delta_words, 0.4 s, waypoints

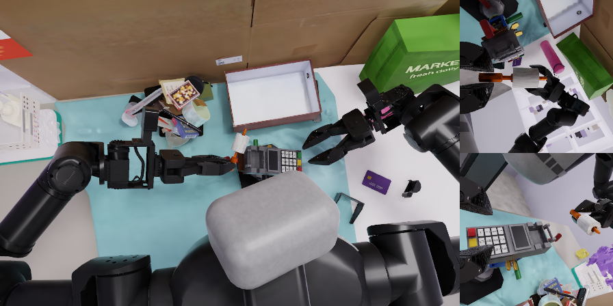R 208 875 138, -83 39 -41, -17 51 84, 44. L -2 790 99, 93 36 7, 35 -83 -43, 14. Camera 1116, 0 99 16, 100 0 0

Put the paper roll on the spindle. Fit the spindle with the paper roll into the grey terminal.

R down 1 tipaway 0 open 1 L right 58 down 34 near 25 tipnear 16 ccw 14 tipright 11 close 14
